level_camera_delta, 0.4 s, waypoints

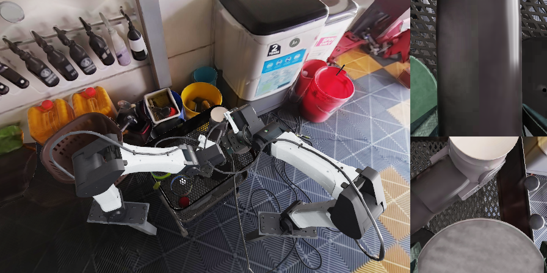R 132 717 397, -16 84 51, 85 -15 51, 96. L 8 818 325, 16 90 41, 94 -1 -35, 59. Camera 861, 2 88 48, 100 -2 0

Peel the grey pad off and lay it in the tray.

R495502506504501503490 L497499506501503502459
